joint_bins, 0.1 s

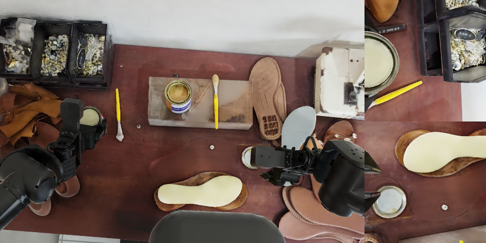R joints -30 -65 70 -127 -13 48 39, 295 -183 78, 1 34 -94, 100 -4 0, 25. L joints 12 60 -27 -110 68 22 28, 403 318 50, 66 -6 -75, -9 -100 0, 72. Camera 153 36 1114, 24 2 -97, 7 -100 0

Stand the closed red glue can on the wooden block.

128 128 128 128 128 128 128 61 130 133 130 122 133 129 131 76
